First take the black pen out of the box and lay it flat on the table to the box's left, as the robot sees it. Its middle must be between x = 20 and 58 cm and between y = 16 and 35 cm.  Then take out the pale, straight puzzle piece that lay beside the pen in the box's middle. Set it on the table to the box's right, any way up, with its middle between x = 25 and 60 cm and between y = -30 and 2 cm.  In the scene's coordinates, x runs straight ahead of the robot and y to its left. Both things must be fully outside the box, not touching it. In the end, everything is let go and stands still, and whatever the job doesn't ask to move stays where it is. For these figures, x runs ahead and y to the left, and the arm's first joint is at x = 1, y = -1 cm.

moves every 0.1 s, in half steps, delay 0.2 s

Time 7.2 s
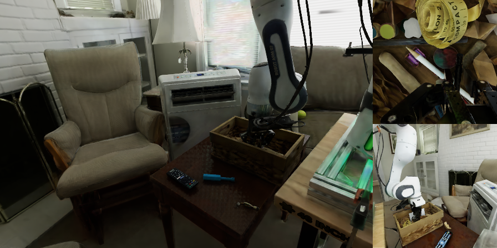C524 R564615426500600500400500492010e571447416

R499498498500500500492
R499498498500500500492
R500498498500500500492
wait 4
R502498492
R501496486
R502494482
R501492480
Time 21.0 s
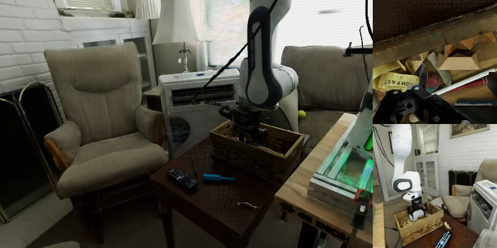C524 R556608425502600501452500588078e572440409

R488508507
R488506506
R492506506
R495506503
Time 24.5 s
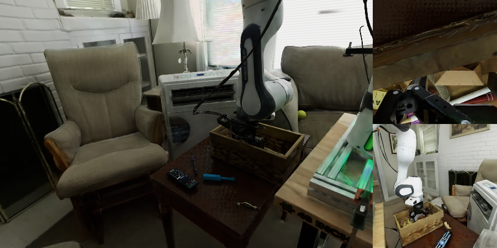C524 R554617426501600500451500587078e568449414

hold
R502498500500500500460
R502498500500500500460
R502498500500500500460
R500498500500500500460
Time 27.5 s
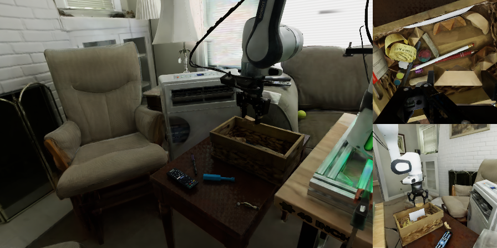C524 R558580430501600501450500587061e593416391

R499494496
hold
hold
R500504502
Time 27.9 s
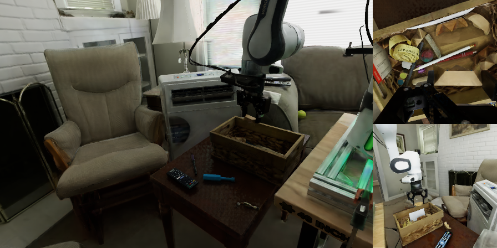C524 R558578429500600500451500587061e595415390

R500504502
R500504502
R500504502
R500504502
R500504502
R500504502
R527504517500490500490
R553506529500480500490
R575506540500472500490
R588504547500468502490
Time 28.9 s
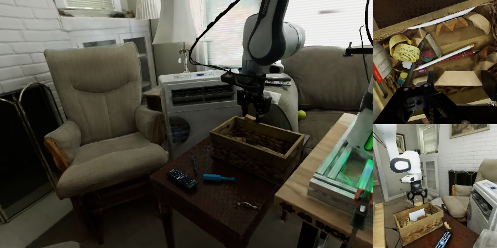C524 R560579430501600500449501586061e596415391

R589502548501464502490
R584500544503464505490
R583498542503462505490
R583498542503462505490
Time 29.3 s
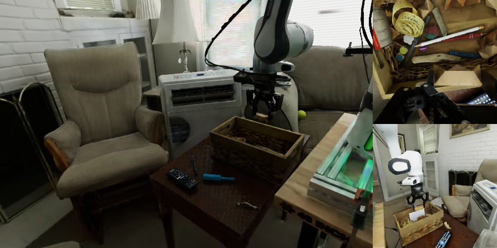C524 R576580437502600498436503577061e600415396

R581496542503462503490
R580504543505460503490
R578514543505458503490
R567520536505460503490
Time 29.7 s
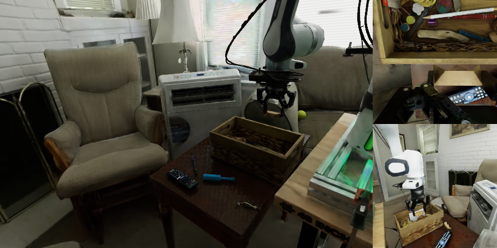C524 R587581442502600498426503567061e605415400

R559546530503470503490
R549568528503476503490
R539578526501482502490
R524596522501486502490
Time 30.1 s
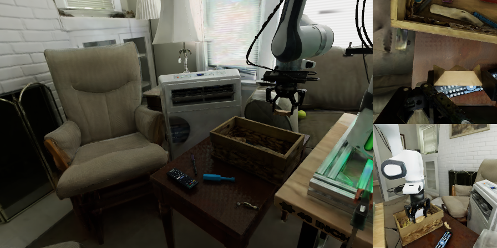C524 R597584447501600499417501556061e608418406

R510606521501490502490
R500610518501492502490
R494614515501494502490
R494608515503494503490
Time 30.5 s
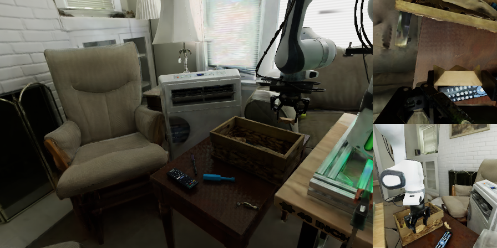C524 R601595448501600499415502553061e607427419

R494598515503494503490
R495584513503494503490
R493564513503494503490
R493552513503494505490
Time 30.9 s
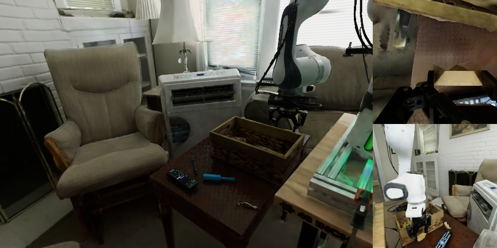C524 R601608448502600499415502553061e604438430

R493544513503494505490
R495538511503496505490
R495534511503496503490
R496532509503496503490
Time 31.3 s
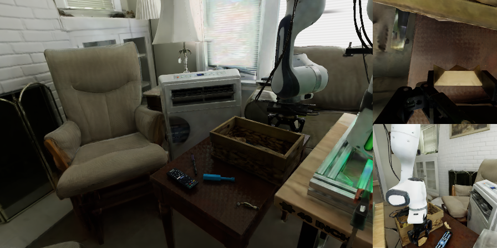C524 R601614448502600498415502553061e603445435

R494530509503494503490
R494530509503494503490
R494528507503494503490
R494522507503496503490
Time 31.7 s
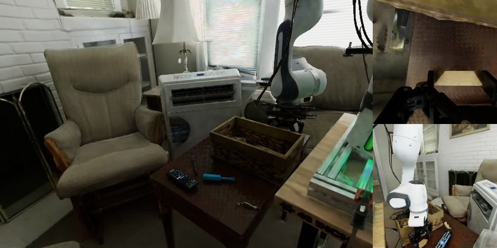C524 R601617448502600498415503553061e603448437

R494518507505496503490
R494512507505496503490
R494510507503496505490
R495510505503496505490
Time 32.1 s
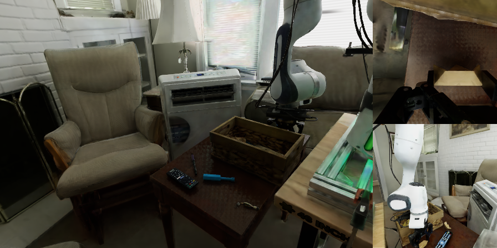C524 R601618449502600499415502553061e603450438

R494508507503496505490
R497508505
R500506502
R500504502
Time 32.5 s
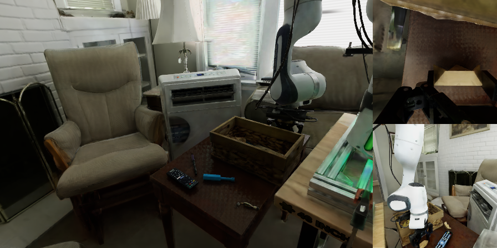C524 R601619449500600500415501552061e604451439

hold
hold
hold
hold
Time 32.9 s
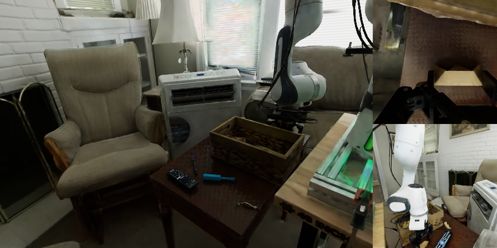C524 R600620449500600500414500551061e605452440

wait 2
R500498498500500498523
R500498498500500498523
R500498498500500498523
R500498498500500498517
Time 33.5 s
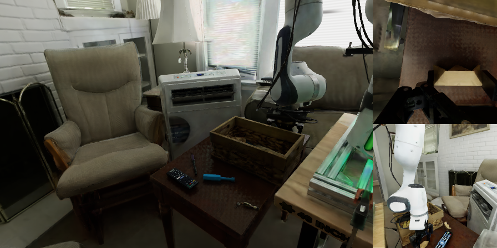C524 R600620450500600500414500551068e605452440

R500498498500500498508
hold
hold
R504498499
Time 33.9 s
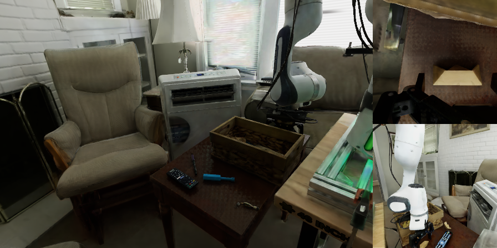C524 R600620449500600500414500551084e604452439

R506498499
R506498499
R506498499
hold
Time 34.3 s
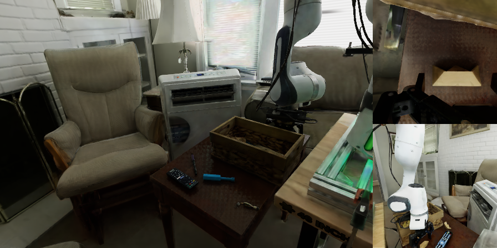C524 R600620449500600500414500551084e604452439

R502478499
R500458500
R498430500
R498408500
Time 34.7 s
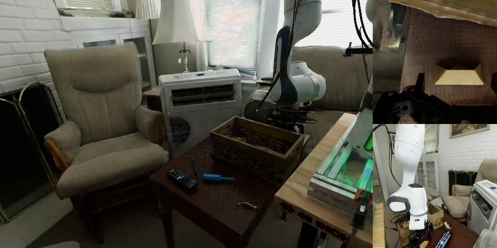C524 R601618450500600501414500551084e604449437

R499382496
R500366492
R500354490
R501348488
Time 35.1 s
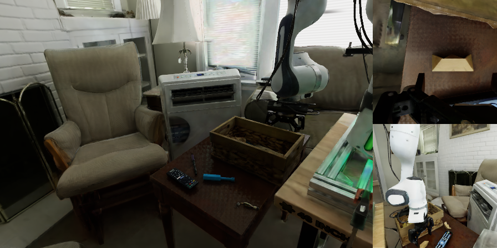C524 R600607451500600502414499551084e605439431

R501384486
R501424486
R504460484
R505484487
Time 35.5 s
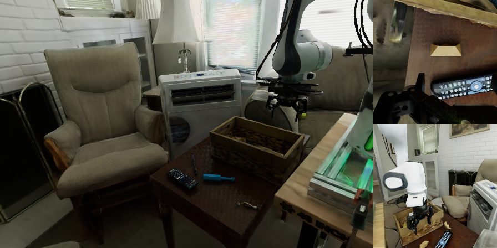C524 R600590451500600502414499551084e608425418

R504494491
R503496495
R500494500
R500494502
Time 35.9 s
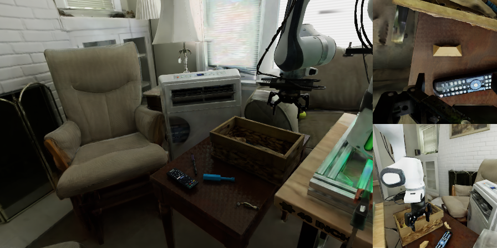C524 R601589449500600501414500551084e609422413

R499494506
R499496506
R499500504
hold
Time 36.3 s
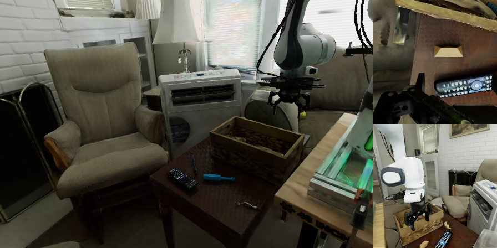C524 R600588449500600500414500551084e609421413

hold
hold
hold
hold
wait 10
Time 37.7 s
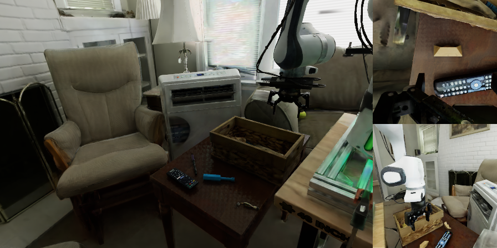C524 R600588449500600500414500551084e609421413

hold
hold
hold
hold
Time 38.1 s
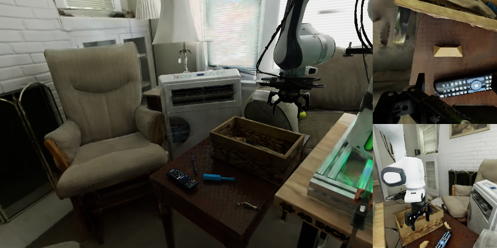C524 R600589449500600500414500551084e609421413

done
